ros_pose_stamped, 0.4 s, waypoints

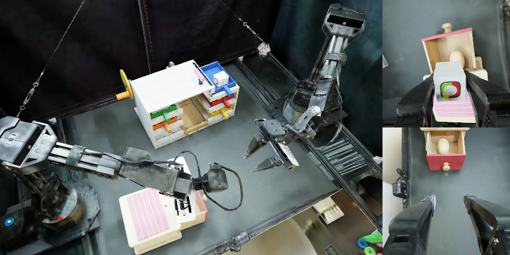R -180 -87 211, 7 75 -66, 100 -9 1, 38. L -175 122 191, 19 -23 -95, -94 23 -24, 37. Camera -447 227 889, 54 -25 -80, -43 -90 0
right_pose: {position: {x: -0.1801, y: -0.0874, z: 0.2110}, orientation: {x: -0.671, y: -0.615, z: -0.308, w: 0.277}}
right_gripper: {position: 0.0377}
left_pose: {position: {x: -0.1753, y: 0.1222, z: 0.1906}, orientation: {x: -0.603, y: 0.783, z: -0.151, w: 0.006}}
left_gripper: {position: 0.0372}

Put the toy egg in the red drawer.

right_pose: {position: {x: -0.1759, y: -0.0925, z: 0.2050}, orientation: {x: -0.665, y: -0.620, z: -0.315, w: 0.271}}
right_gripper: {position: 0.0365}
left_pose: {position: {x: -0.1702, y: 0.1055, z: 0.1837}, orientation: {x: -0.634, y: 0.766, z: -0.102, w: -0.030}}
left_gripper: {position: 0.0305}
